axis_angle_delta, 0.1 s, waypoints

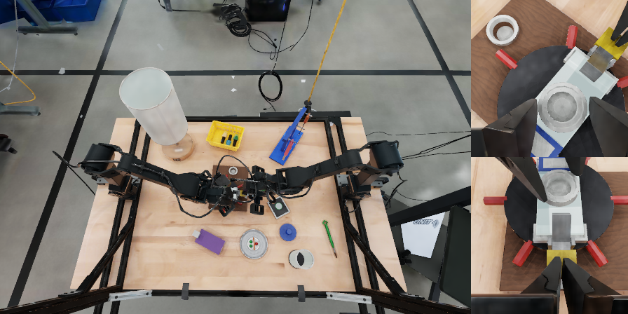R -15 -24 65, 4 65 -76, 100 -6 0, 0. L -12 59 71, 30 -40 -87, -80 -60 0, 37. Camera -253 6 932, 41 1 -91, 1 -100 -1

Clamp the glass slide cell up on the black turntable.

right position: 0.0 0.0 0.0; rotation: -0.16 -0.01 -0.99 0.8
left position: 0.1 0.0 -0.4; rotation: -0.02 0.98 -0.22 0.5; gripper: 2.7
